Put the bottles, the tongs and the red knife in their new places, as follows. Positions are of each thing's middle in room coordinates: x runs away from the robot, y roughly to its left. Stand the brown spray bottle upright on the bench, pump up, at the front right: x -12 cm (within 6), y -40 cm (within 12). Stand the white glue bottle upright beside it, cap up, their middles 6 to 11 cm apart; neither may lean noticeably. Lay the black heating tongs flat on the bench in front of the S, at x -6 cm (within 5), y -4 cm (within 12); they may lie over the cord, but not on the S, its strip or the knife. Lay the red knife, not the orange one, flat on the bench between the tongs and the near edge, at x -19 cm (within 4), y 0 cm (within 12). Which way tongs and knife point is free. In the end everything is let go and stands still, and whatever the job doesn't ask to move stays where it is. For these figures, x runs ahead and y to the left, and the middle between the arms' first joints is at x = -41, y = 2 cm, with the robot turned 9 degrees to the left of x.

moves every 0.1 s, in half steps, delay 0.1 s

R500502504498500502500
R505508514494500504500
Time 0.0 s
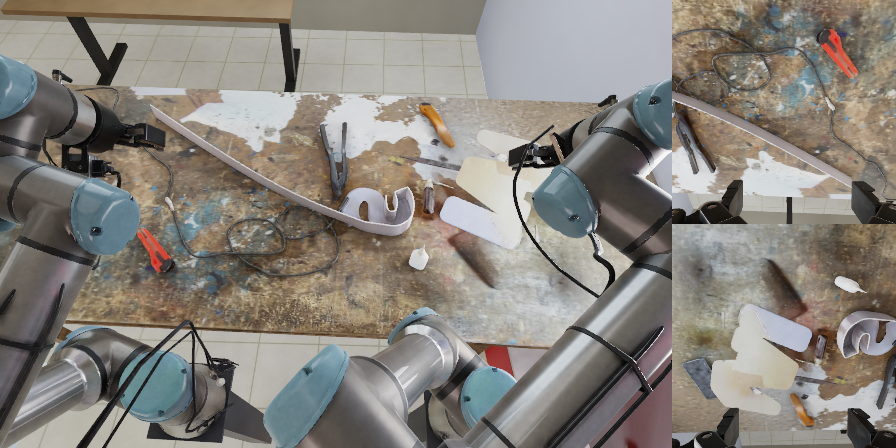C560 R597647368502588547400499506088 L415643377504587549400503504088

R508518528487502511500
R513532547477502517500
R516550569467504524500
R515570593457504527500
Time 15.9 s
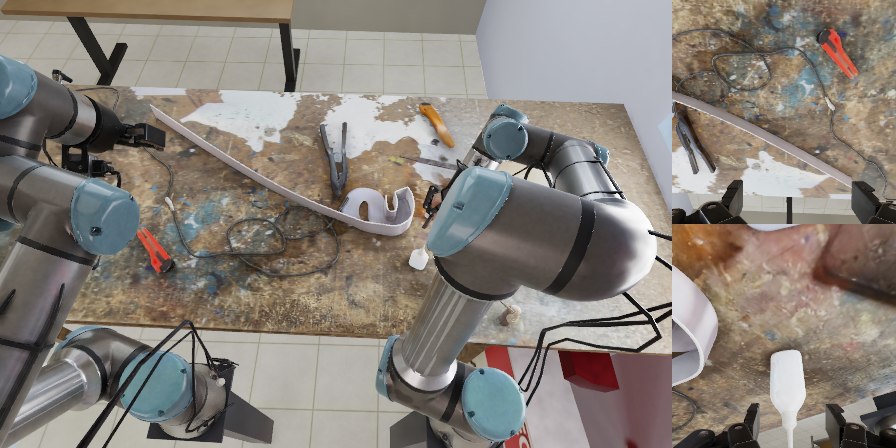C560 R565719372458575449577500436057 L415643377504587549400503504088

hold
R496508494500500500513
R491518488500500500513
R485528481500500500513
R481534477500500500513
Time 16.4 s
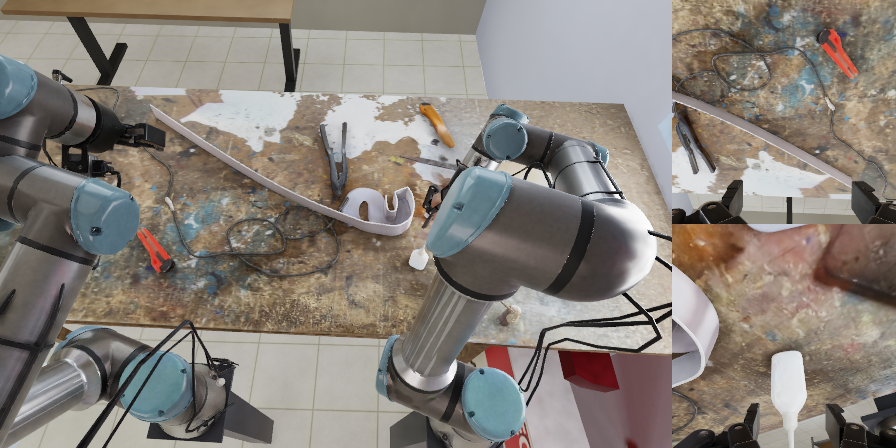C560 R565720371458575449577500436062 L415643377504587549400503504088

R479538475
R481532477
R481534477
R481534475
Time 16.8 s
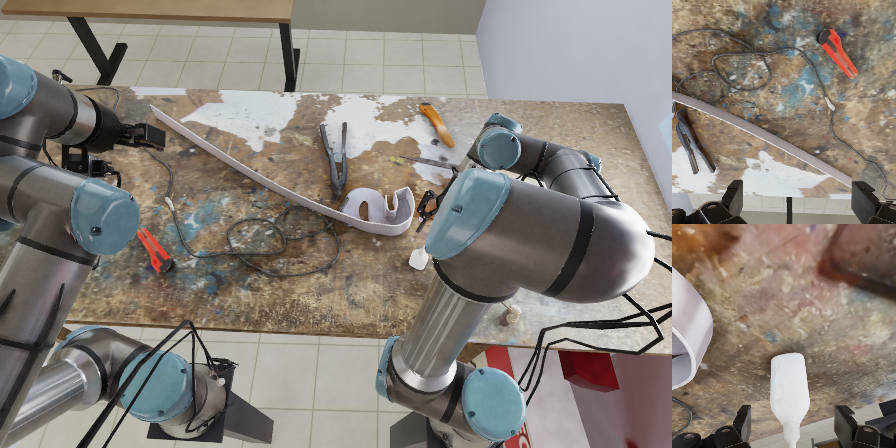C560 R562724369458575450577500436071 L415643377504587549400503504088

R479536475
R478536473
R478536473
R481532477
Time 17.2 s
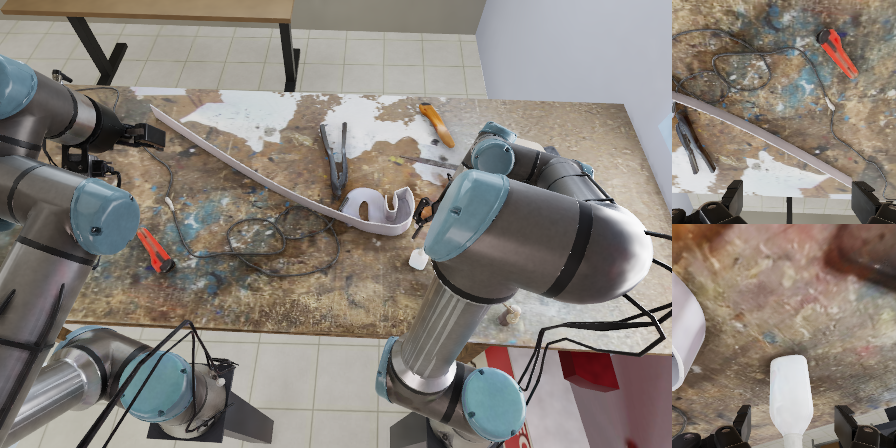C560 R560728366458576450577500436071 L415643377504587549400503504088

R483530479
R483528479
R487524483498500500460
R489518485498500500460
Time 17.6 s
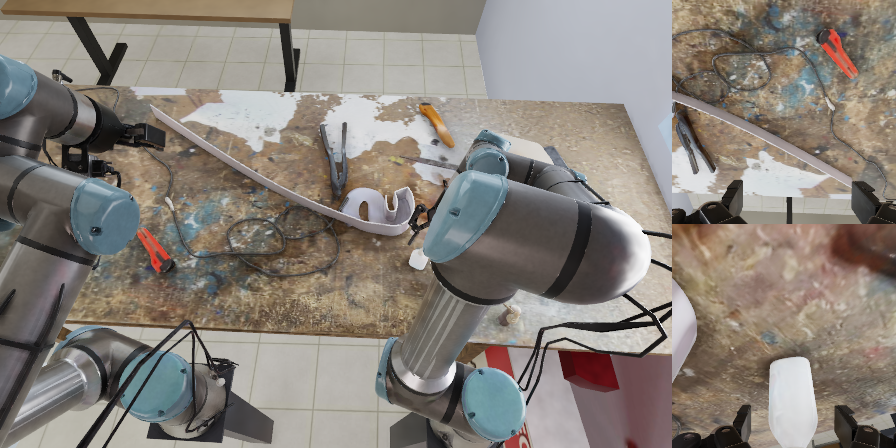C560 R558731364458576450577500436071 L415643377504587549400503504088

R493512490498500500460
R496508492
R498506494498500502460
R498504496498500502460
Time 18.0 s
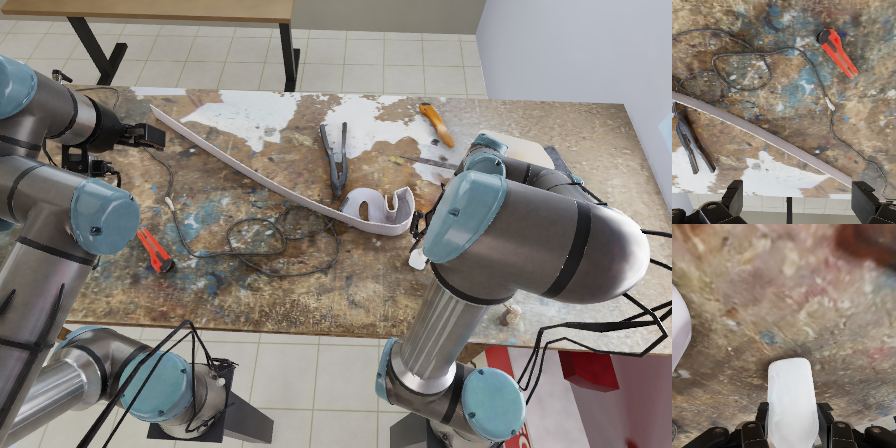C560 R557733363458576450577500436042 L415643377504587549400503504088

R500492496498500502460
R500480496498500502460
R502468496500500500460
R504458498
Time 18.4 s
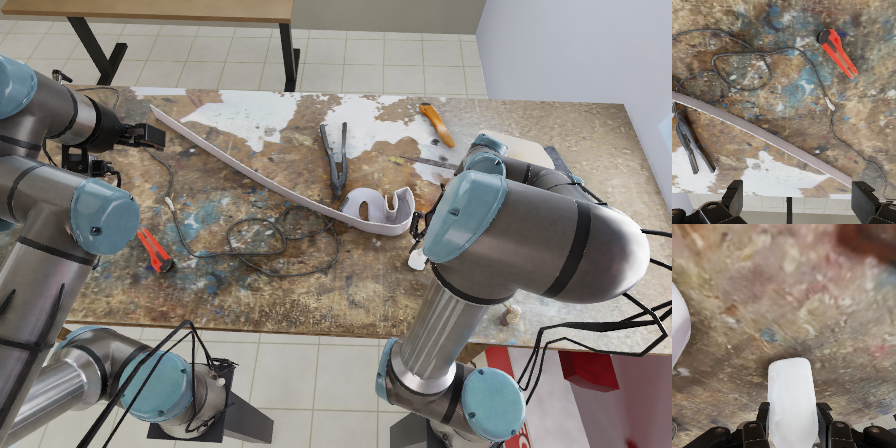C560 R557732363458575449577500436041 L415643377504587549400503504088

R506454500
R506454500
R506464500
R504476498
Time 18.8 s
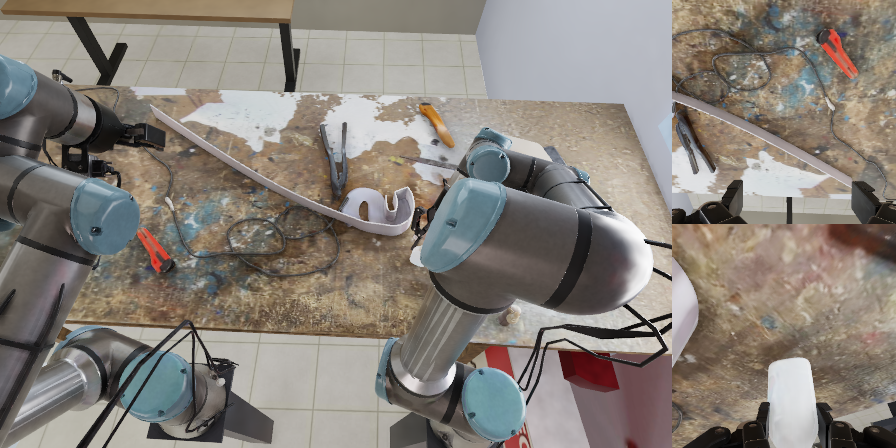C560 R557727363458575450577500436041 L415643377504587549400503504088

R504486498
R502494498
hold
hold
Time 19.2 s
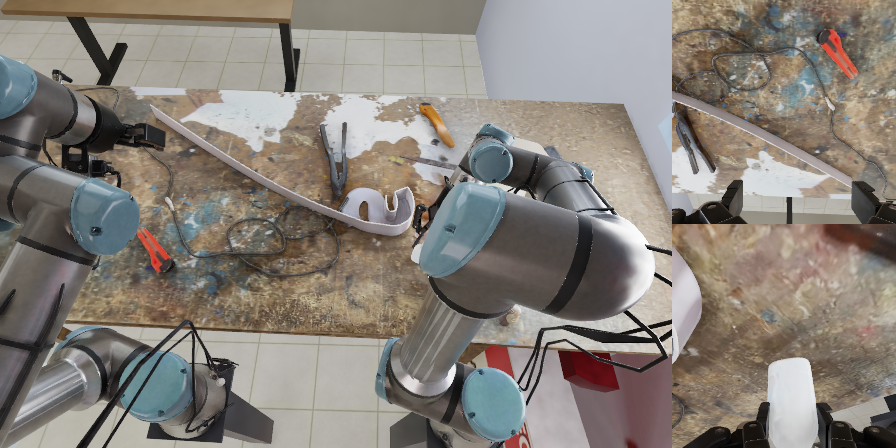C560 R557725363458575450577500436041 L415643377504587549400503504088

hold
R520502493500496500490
R563508476502484498490
R621512453502466498490
R674516426502450498490
R709514404500440500490
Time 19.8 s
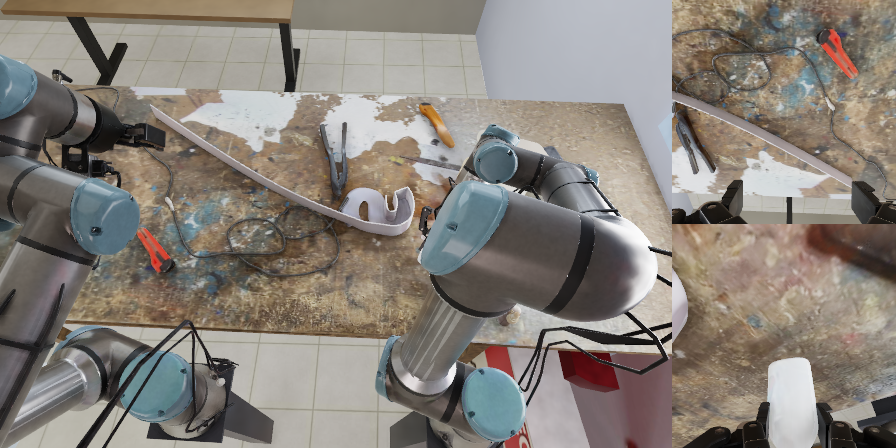C560 R564725361462576448581500441041 L415643377504587549400503504088

R710508397496438502490
R675504410496448502490
R622500435496462502490
R574500460496478502490
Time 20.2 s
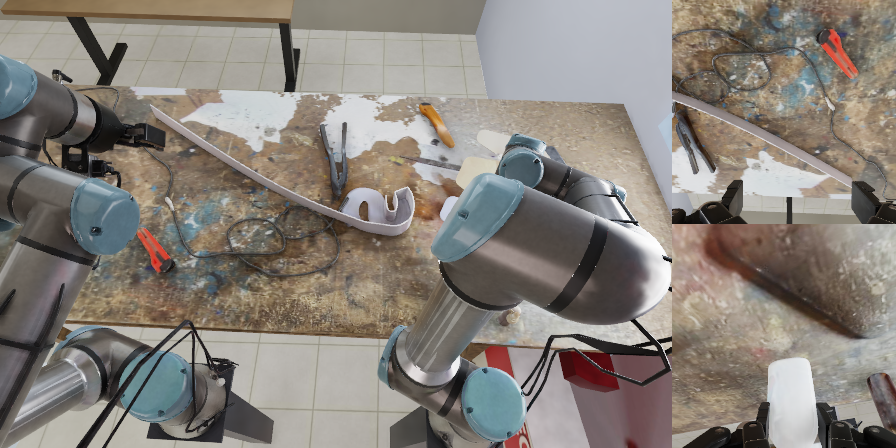C560 R588726350475576440592500462041 L415643377504587549400503504088

R539500478498488500490
R517500489
R508502494
R502502496
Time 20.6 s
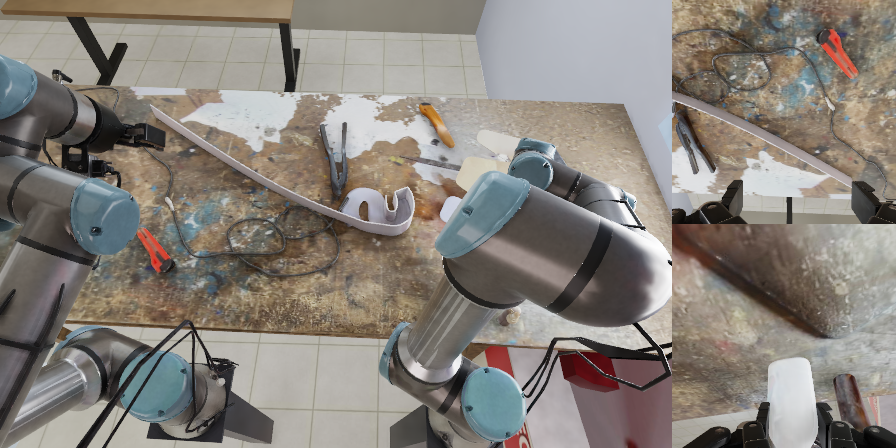C560 R594726346479575438595500468041 L415643377504587549400503504088

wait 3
R498510492
R497520486
R495530482
R495532482
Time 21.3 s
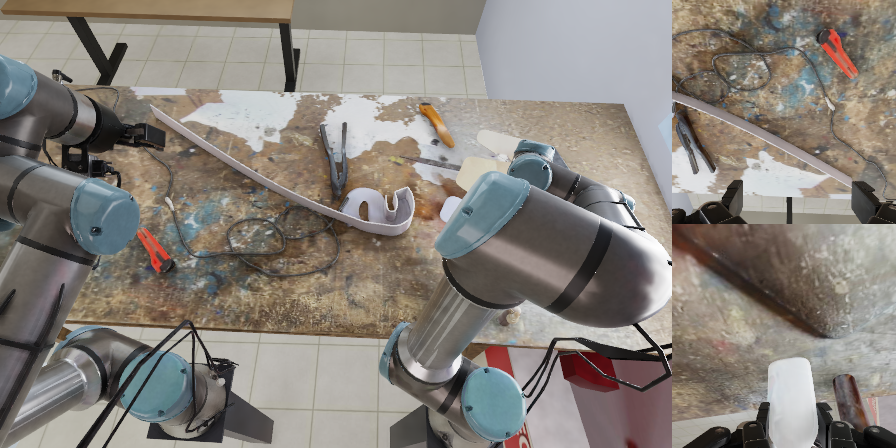C560 R594727345480575437595500469041 L415643377504587549400503504088

R495532484
R497526490
R498522494
R500514498500500500527
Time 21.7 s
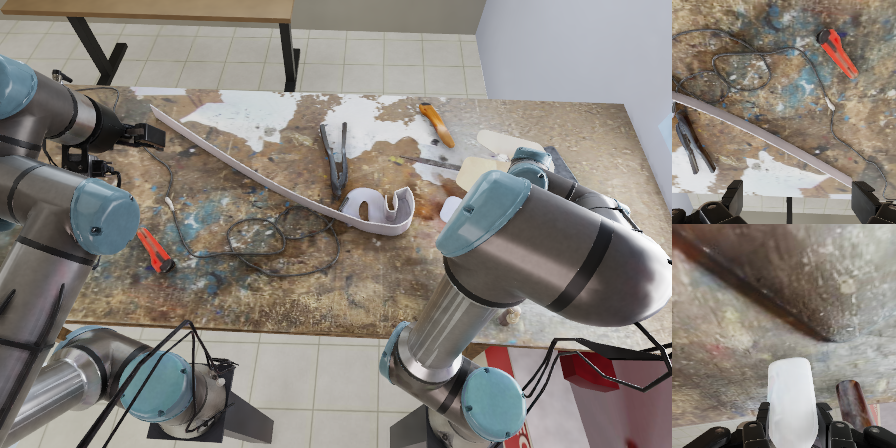C560 R594731343480575438595500469041 L415643377504587549400503504088

R500508498500500500527
R500504500500500502527
R500500502498500502527
R502490508498500502524
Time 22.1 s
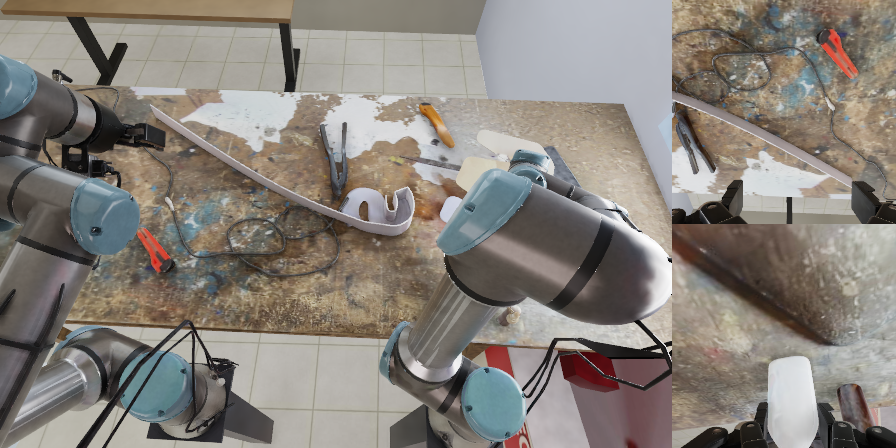C560 R594732343480575438595500469052 L415643377504587549400503504088

R505480516498500500508
R507472524
R510466527
R510464529
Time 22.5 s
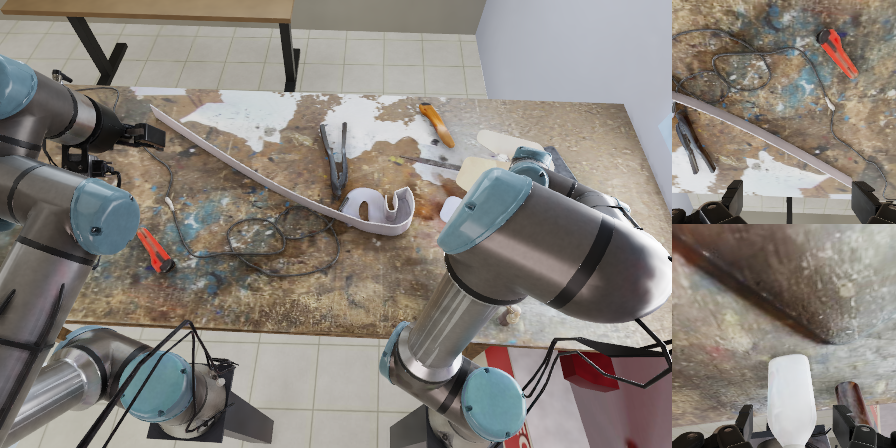C560 R594730344480575437595500469068 L415643377504587549400503504088

R510462531
R508466528
R508466528500500500520
R508464528500500500520
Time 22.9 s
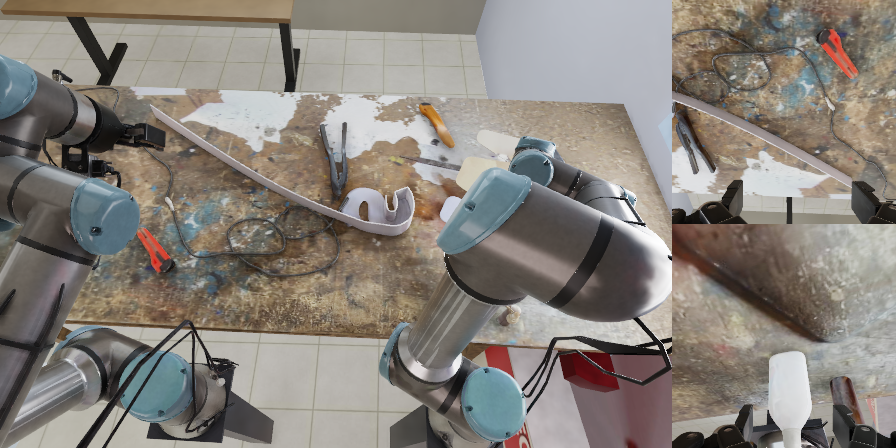C560 R596726348480575437595500469068 L415643377504587549400503504088

R508464530500500500520
R505470524500500502520
R505478518500500502508
R503486512
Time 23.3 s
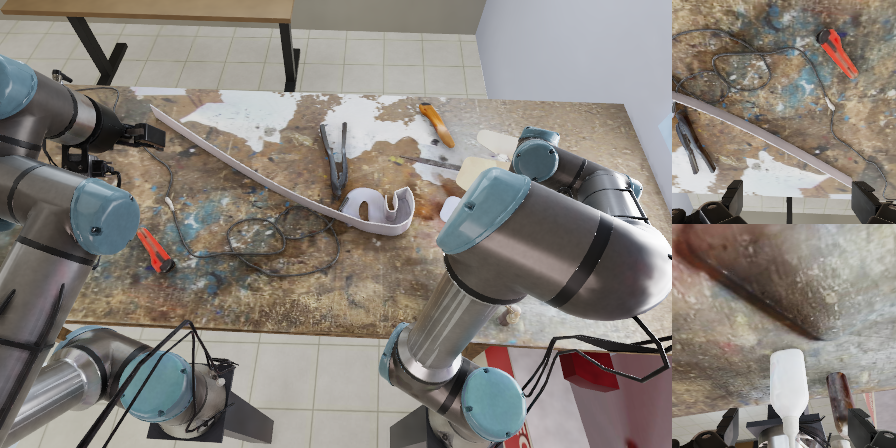C560 R596722351480575437595500469088 L415643377504587549400503504088

R500494508
R500496504
hold
hold
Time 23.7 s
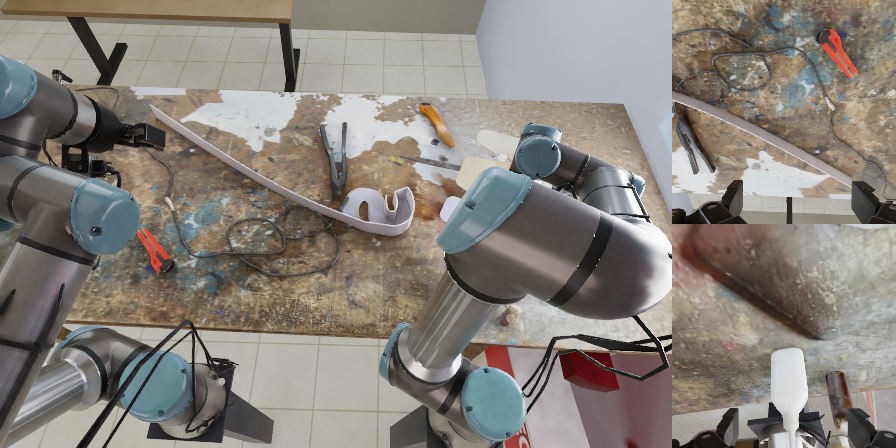C560 R597721352479575437595500469088 L415643377504587549400503504088

hold
L497520510496496500500
L484572535488482497500
L462654564474464494500
L429750582459442488500
L436722568463450490500
L403788552455434487500
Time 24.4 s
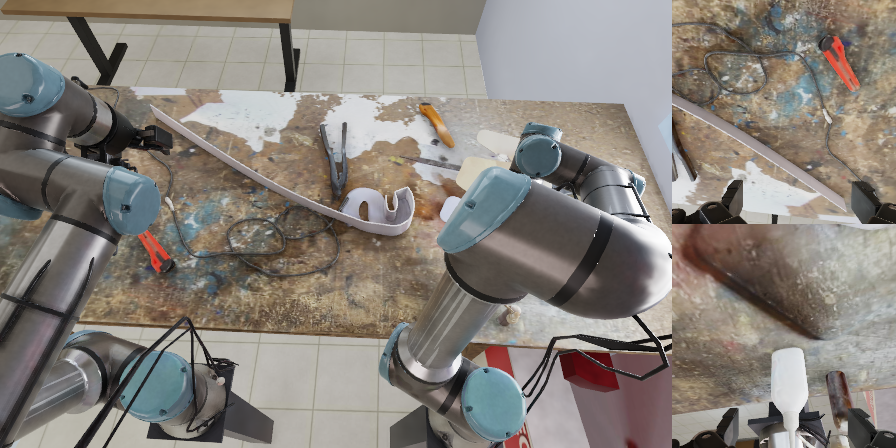C560 R597720352479575437595500469088 L411658384500591541401505491088

L424720529465450490500
L394778502457436486500
L417714491467452490500
L395764460461438488500
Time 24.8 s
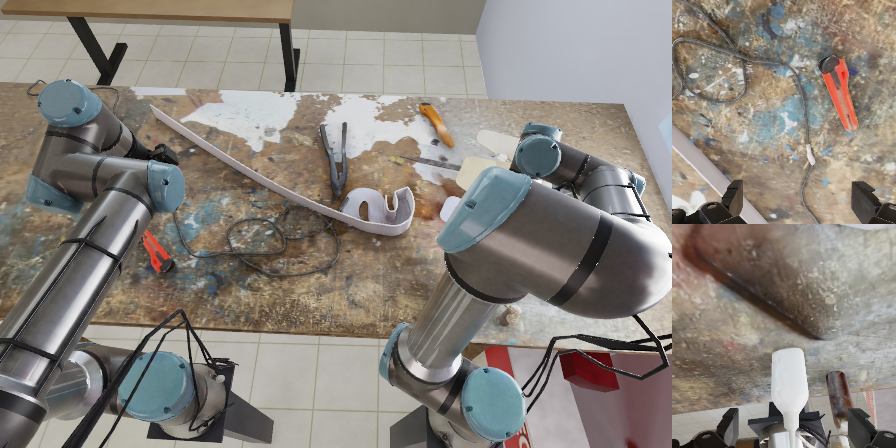C560 R597720352479575437595500469088 L401688389497597525406506467088

L420700461471454490500
L410730429465444488500
L415724411465444488500
L433676422471454490500
